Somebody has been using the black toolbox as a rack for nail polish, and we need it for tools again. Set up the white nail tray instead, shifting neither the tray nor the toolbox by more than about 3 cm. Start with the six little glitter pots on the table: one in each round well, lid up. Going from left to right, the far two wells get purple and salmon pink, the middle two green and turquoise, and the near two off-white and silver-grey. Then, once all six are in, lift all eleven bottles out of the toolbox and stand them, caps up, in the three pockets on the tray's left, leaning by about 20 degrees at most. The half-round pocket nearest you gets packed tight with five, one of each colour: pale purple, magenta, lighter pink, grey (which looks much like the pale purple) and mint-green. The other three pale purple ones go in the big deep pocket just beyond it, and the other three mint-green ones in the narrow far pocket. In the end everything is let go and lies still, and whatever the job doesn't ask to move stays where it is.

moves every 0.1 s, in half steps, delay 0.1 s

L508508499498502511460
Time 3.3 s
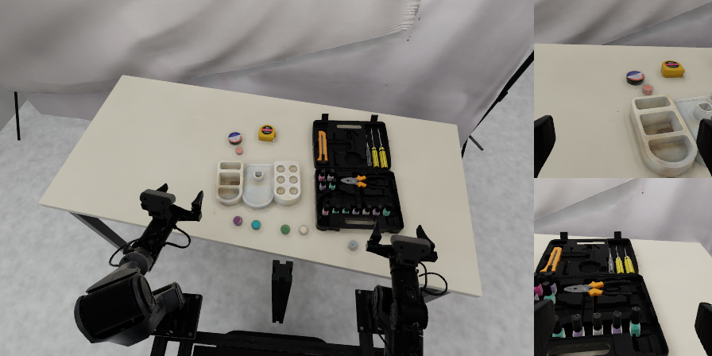C560 R582697328518524595598498481100 L438696355523529593597498477100

L518516499497504519460
L526524497495506529460
L526526497496506533478
L528530497492510536491
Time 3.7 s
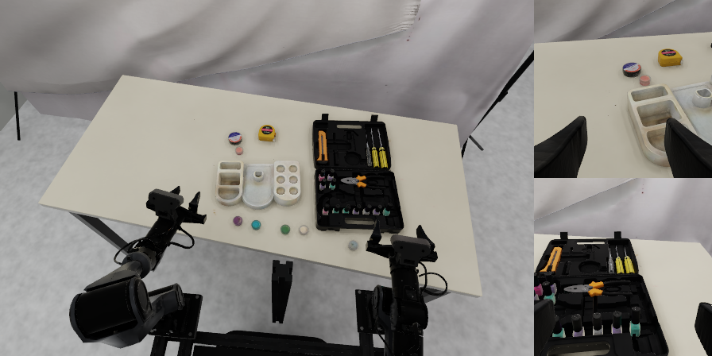C560 R582697328518524595598498481100 L442700355523534591595510471046

L530530497491512538500
L532532496489514539500
L532530498489514539500
L533528502486516537500
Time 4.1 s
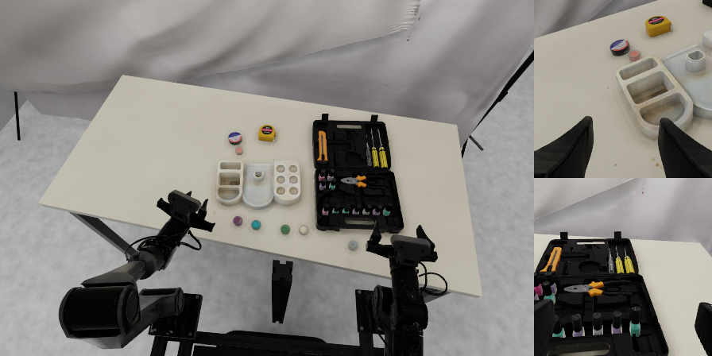C560 R582697328518524595598498481100 L448706353523546586588529461045

L535530502484516535500
L537532501479516532500
L541534501477518531500
L542536498475520529500
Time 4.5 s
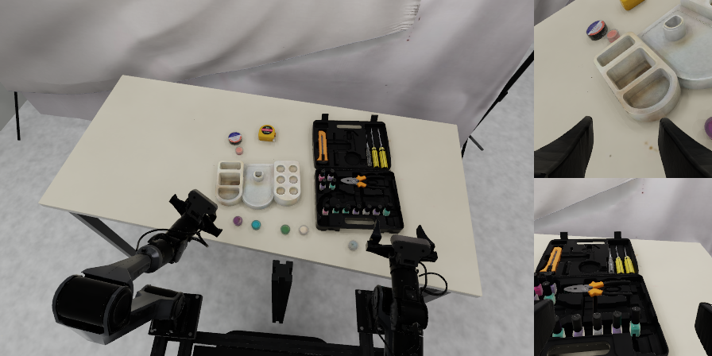C560 R582697328518524595598498481100 L454712353522559578575541448045

L544538498472520525500
L546540498469520520500
L548542497466520516500
L550542495463520509500
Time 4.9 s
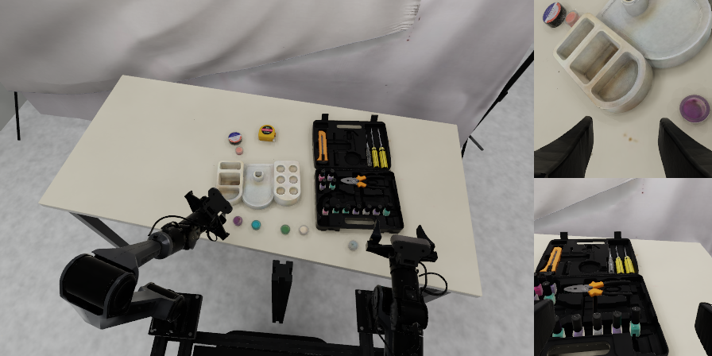C560 R582697328518524595598498481100 L461719352521574563562540433045

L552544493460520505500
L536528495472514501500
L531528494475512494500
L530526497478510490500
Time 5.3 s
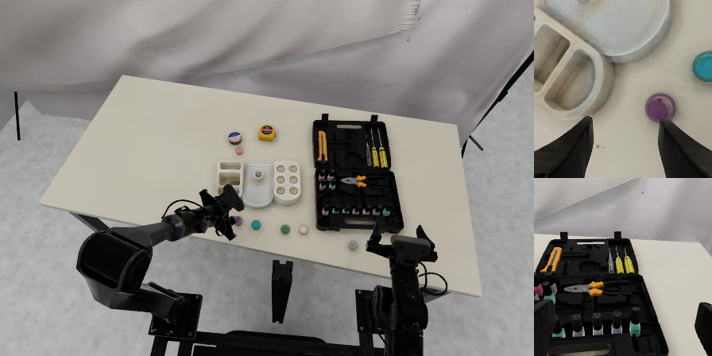C560 R582697328518524595598498481100 L467726351523585546554528421045

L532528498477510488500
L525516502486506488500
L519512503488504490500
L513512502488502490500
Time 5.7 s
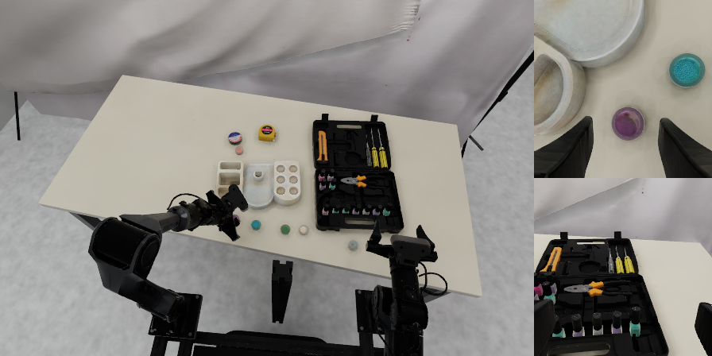C560 R582697328518524595598498481100 L470730350529588537552518416045

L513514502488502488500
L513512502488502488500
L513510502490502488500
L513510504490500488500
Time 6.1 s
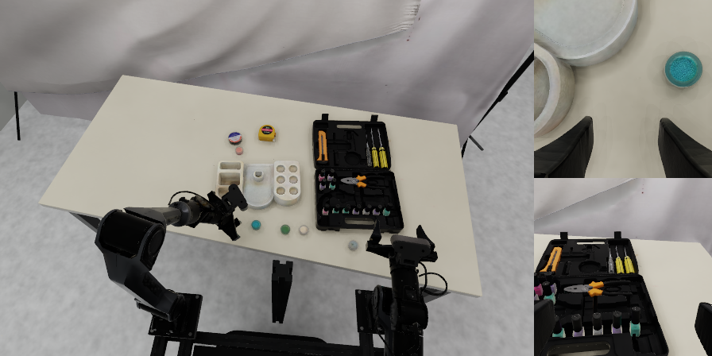C560 R582697328518524595598498481100 L471733350533590530552510415045

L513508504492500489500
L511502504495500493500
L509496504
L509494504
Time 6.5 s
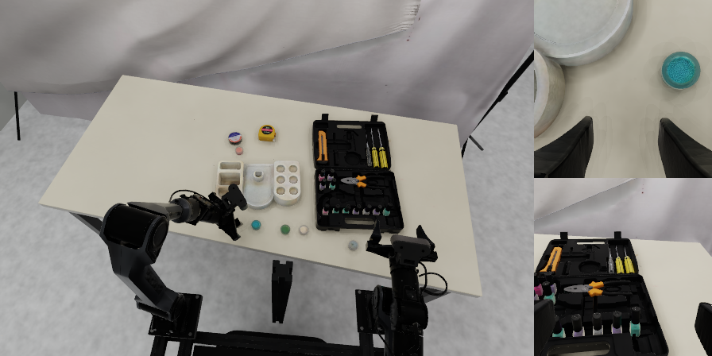C560 R582697328518524595598498481100 L471735350535590527552505415045

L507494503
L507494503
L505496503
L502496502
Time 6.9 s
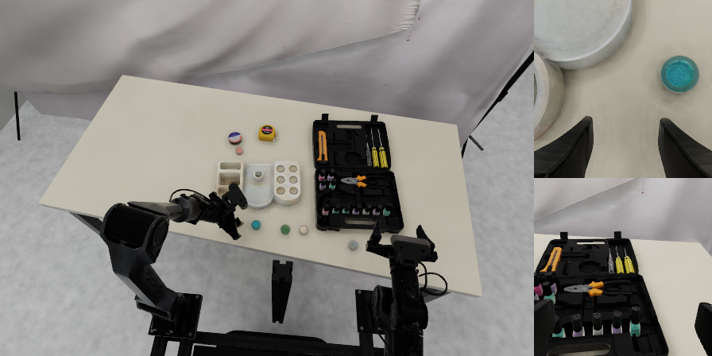C560 R582697328518524595598498481100 L472735350536589527552504415045

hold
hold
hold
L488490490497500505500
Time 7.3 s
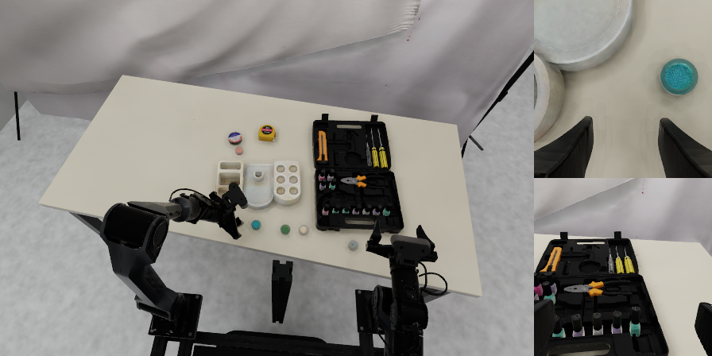C560 R582697328518524595598498481100 L472734350537589526552504415045

L476480480494500509500
L462468470487500517500
L455462466484500521500
L450460462480498524500
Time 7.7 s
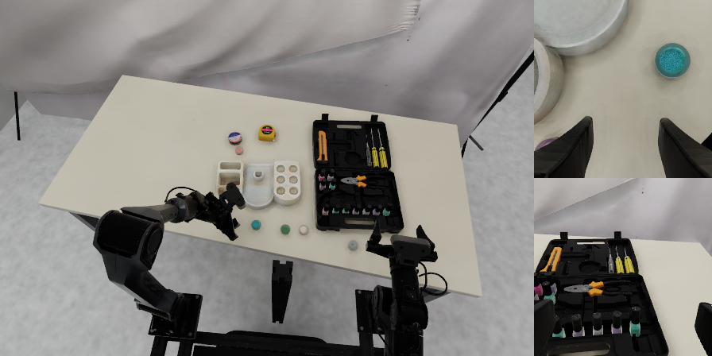C560 R582697328518524595598498481100 L468731346531593520551502414045

L448458459478498526500
L448458459480498524500
L446458459482498524500
L465470474490498514500
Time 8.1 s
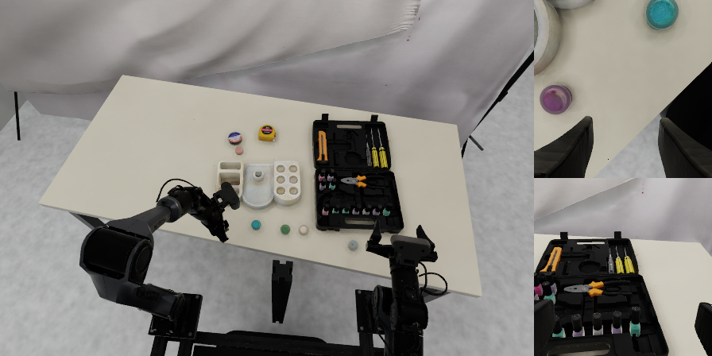C560 R582697328518524595598498481100 L459724339517598509552498414045

L481484487497498507500
L496492499
L499494504
L501496504
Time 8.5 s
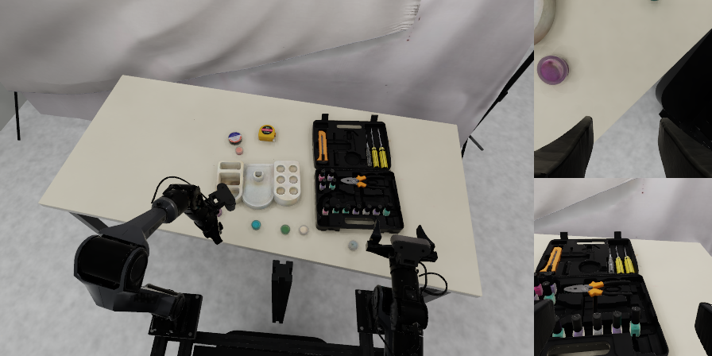C560 R582697328518524595598498481100 L457722337514599505552497415045

L501496504
L501496504
hold
hold
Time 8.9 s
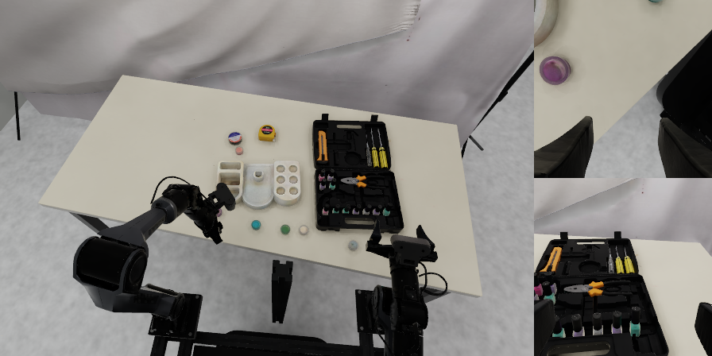C560 R582697328518524595598498481100 L457722337514599506552498415045

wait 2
L499492514504500497500
L496486525507498495500
L496494545512498490500
L499508559515498483500
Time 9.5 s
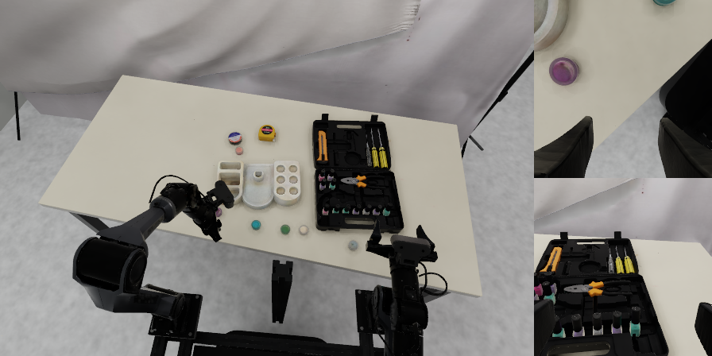C560 R582697328518524595598498481100 L456721340516598510553500415045

L498522567519496480500
L498532567519496480500
L500526547514496485500
L501530536510498488500
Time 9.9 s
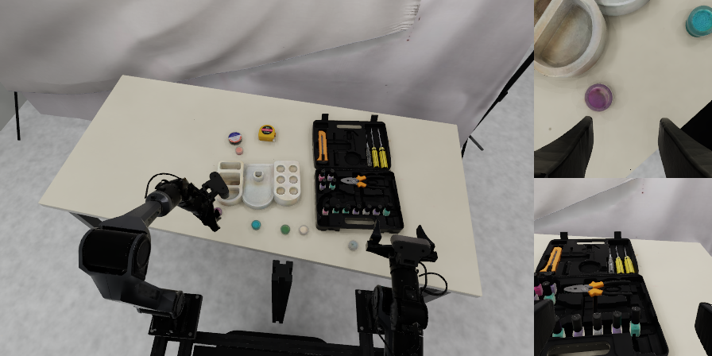C560 R582697328518524595598498481100 L456724352525594521555504417045

L499532529508498488500
L498536525508498488500
L499528516504498491500
L499528508501498494500
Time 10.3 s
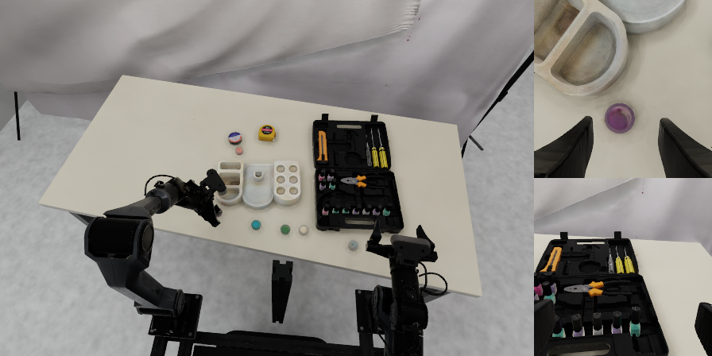C560 R582697328518524595598498481100 L455727357531591527556506417045

L500528502499498496500
L500530500499498496500
L500530500
L502528498499498496500
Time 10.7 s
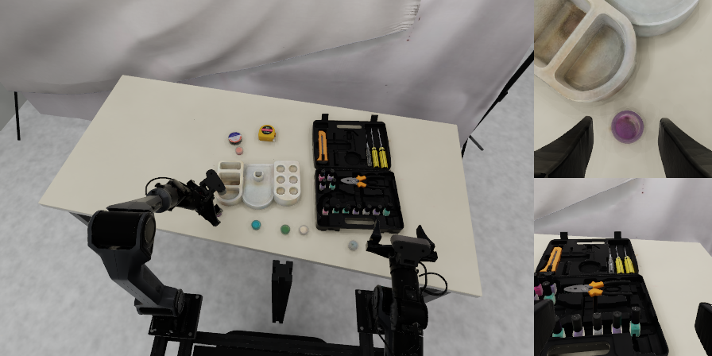C560 R582697328518524595598498481100 L455730358532590529557507418045

L502528498
L502526498499498496500
L501522496
L501516494
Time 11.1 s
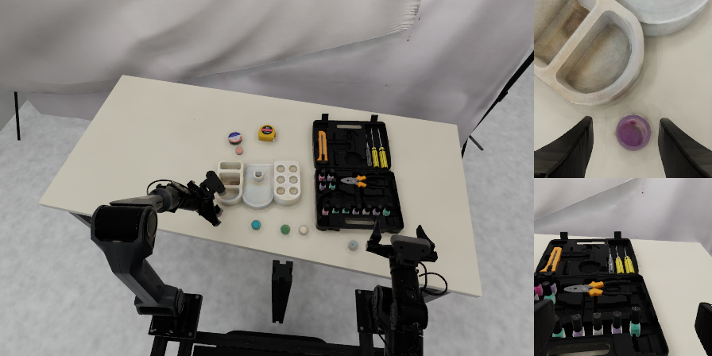C560 R582697328518524595598498481100 L455733360532589532558508419045

L502512489
L500512490
L500512490
L500512490
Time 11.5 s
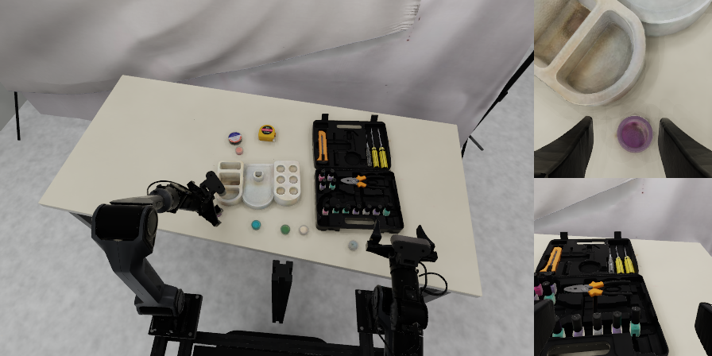C560 R582697328518524595598498481100 L455733360532589532558508419045

L502510491
L503506493
L502502498
hold
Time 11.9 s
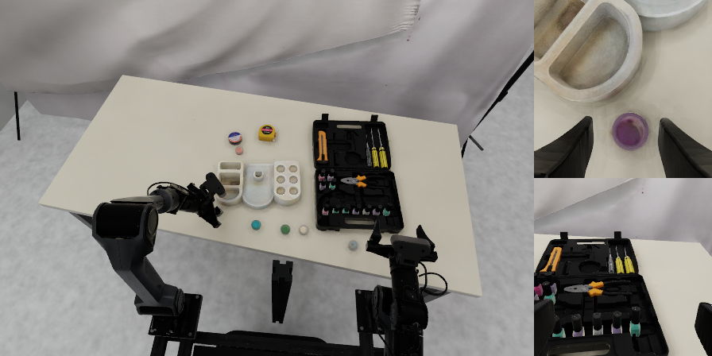C560 R582697328518524595598498481100 L455734359533589531558506419045

hold
L502508498496502499500
L499516496494500499500
L500520498494500499500
L500518500494502499500
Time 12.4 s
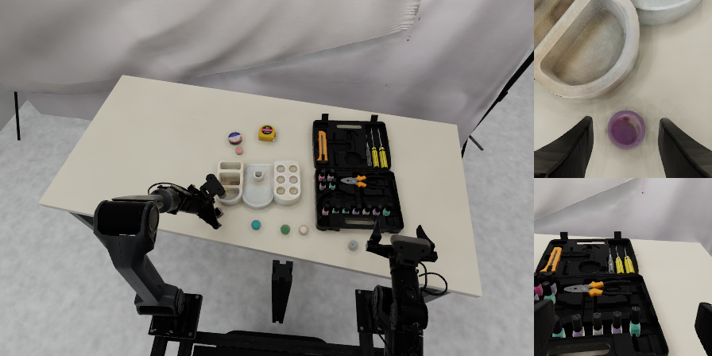C560 R582697328518524595598498481100 L455737358533590528559504419045

L501514504
L501512508496500501500
L502512510
L502512510498500500500
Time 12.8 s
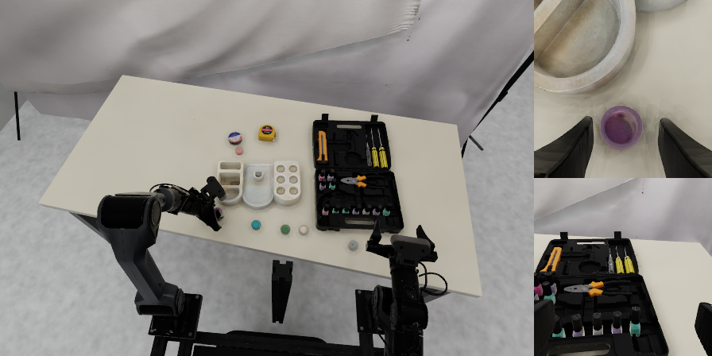C560 R582697328518524595598498481100 L455740357533591524559501419045

L499506508498500500490
L500500510500500500490
L500496512502500500495
L502496510
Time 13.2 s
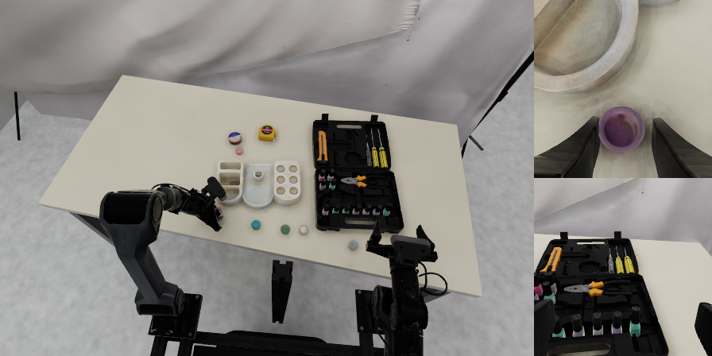C560 R582697328518524595598498481100 L455741357532592523559499419035

L501496508
L501496508
L501496506502502500486
L501498504502502500486
L502498502500502500493
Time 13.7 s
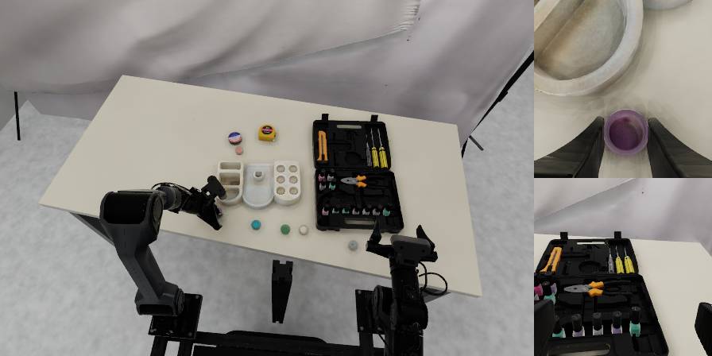C560 R582697328518524595598498481100 L455741358533592524559500419027

L502498500500502500494
L502500500500500500494
L500500500500500500494
L500500500500500500504
